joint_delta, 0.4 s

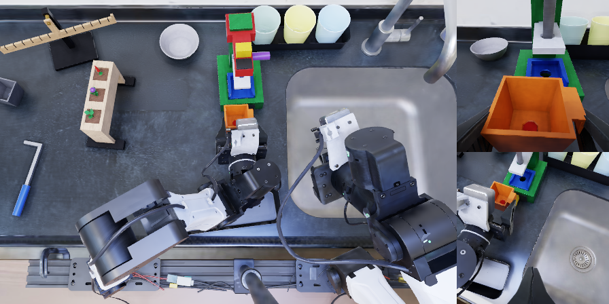R joints 23 51 67 -68 1 0, 216 -160 254, 56 23 -80, 38 -92 0, 0. L joints -60 109 43 40 -61 -21, 328 -22 87, 97 7 -25, 7 -100 -3, 64. Camera 60 0 885, 24 0 -97, 1 -100 0

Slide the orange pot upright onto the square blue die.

L510556526615496550459
